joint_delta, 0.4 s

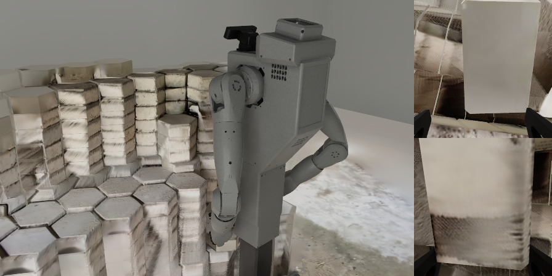R joints 27 -26 22 78 81 17 -18, 283 -162 755, 65 60 -47, 44 20 87, 76. L joints -22 17 -33 -64 -81 -17 -43, 244 39 754, 74 -65 -16, -31 -13 -94, 88. Camera -1037 1148 1836, 73 -59 -34, -63 -78 0

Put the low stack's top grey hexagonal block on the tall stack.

R491502503483501503490459 L500500500500500500500501
